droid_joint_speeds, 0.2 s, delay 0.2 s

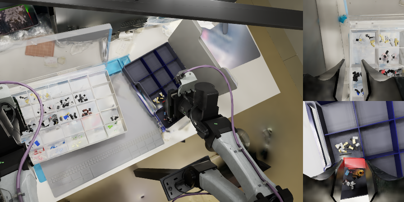R joints -8 64 32 -16 -8 -3, 276 -248 76, 66 5 -75, -1 -100 -8, 37. L joints 3 90 55 -7 5 5, 411 238 109, 74 -5 -67, -7 -100 -1, 28. Camera 209 135 936, 10 -35 -93, -39 -88 28

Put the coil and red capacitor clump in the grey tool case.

[0.12, 0.46, 0.39, -0.08, -0.05, -0.13, 1.00, 0.00, 0.00, 0.00, 0.00, 0.00, 0.00, 0.67]
